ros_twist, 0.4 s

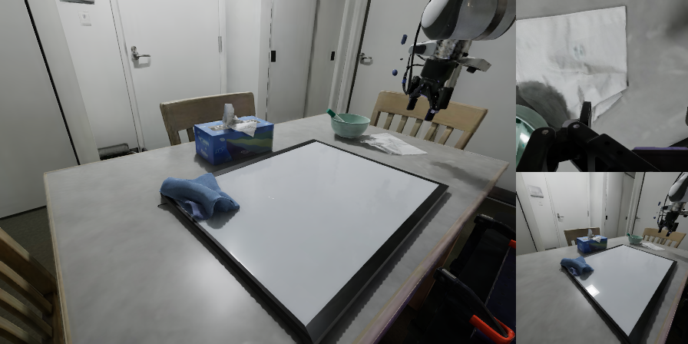R 456 -380 141, 9 -7 -99, -82 56 -12, 89. Camera 182 518 327, 67 -58 -46, -64 -77 4

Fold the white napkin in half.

twist: {linear: {x: -0.020, y: -0.027, z: -0.060}, angular: {x: -0.01, y: -0.01, z: 0.10}}
gripper: {position: 0.089}
